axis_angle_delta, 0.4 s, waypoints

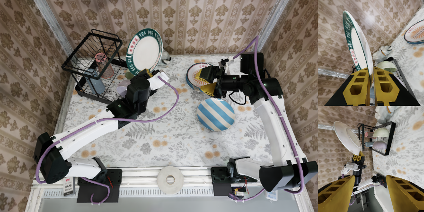R 274 -138 356, 37 83 -42, -9 -42 -90, 64. L 349 67 331, 97 -14 -18, -23 -59 -78, 6. Camera -162 8 948, 50 2 -87, -1 -100 -3

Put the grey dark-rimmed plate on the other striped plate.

right position: 0.4 -0.2 -2.8; rotation: -0.37 0.85 -0.37 7.9; gripper: 6.4
left position: -4.2 -1.6 -0.9; rotation: 0.81 0.14 -0.58 19.7; gripper: 0.0
